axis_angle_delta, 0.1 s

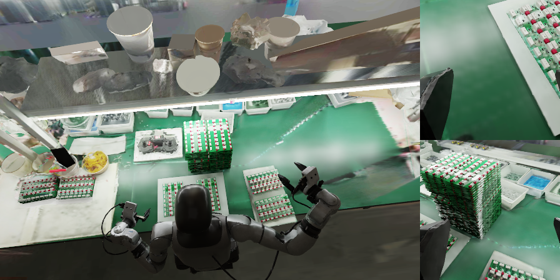R 169 -347 379, 83 50 -24, 51 -86 -3, 80. L 160 283 106, 75 -31 -59, -36 -93 3, 80. Camera -151 -37 1191, 51 -3 -86, -9 -100 -2

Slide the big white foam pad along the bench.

right position: 0.3 0.2 -0.3; rotation: -0.73 -0.20 0.65 1.3
